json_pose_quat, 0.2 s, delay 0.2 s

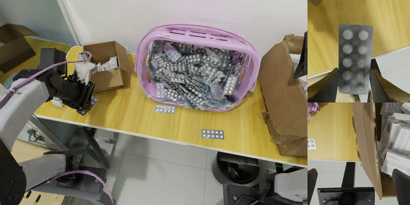R 276 -359 313, 47 -2 -88, -3 -100 1, 87. L 235 313 106, 46 -21 -86, -38 -93 2, 37. Camera -121 17 716, 54 7 -84, 12 -99 0
{"right": {"position": [0.276, -0.359, 0.313], "rotation": [0.006, 0.970, -0.014, 0.243], "gripper": 0.087}, "left": {"position": [0.235, 0.313, 0.106], "rotation": [0.062, 0.948, -0.181, 0.255], "gripper": 0.037}}

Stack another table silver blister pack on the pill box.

{"right": {"rotation": [0.006, 0.970, -0.014, 0.244]}, "left": {"position": [0.259, 0.368, 0.126], "rotation": [0.038, 0.954, -0.115, 0.275], "gripper": 0.029}}
